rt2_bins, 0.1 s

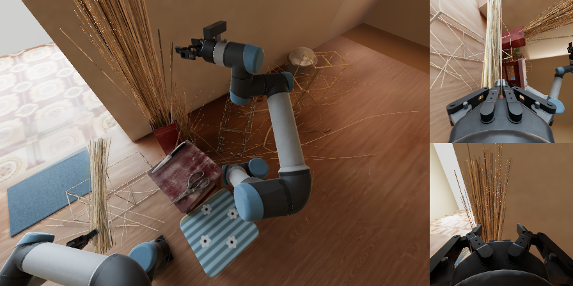R 435 -226 746, 94 32 -14, 31 -95 -11, 85. L 185 451 304, 24 -88 -41, -7 -43 90, 3. Camera -143 65 1075, 42 -31 -85, -60 -80 0

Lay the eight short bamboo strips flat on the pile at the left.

0 128 128 128 128 128 128 0 128 128 128 128 128 128 255
